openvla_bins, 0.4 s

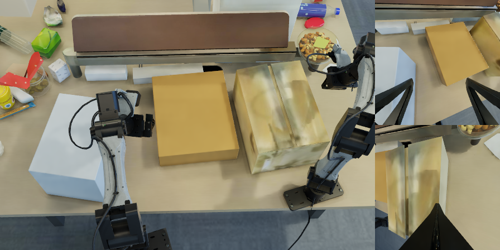R 457 -132 1306, -36 21 91, 93 0 37, 0. L -157 -12 1222, 28 -12 95, 96 9 -27, 98. Camera 1276, 0 -52 -85

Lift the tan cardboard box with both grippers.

148 141 158 117 93 150 0 193 117 166 157 179 169 255
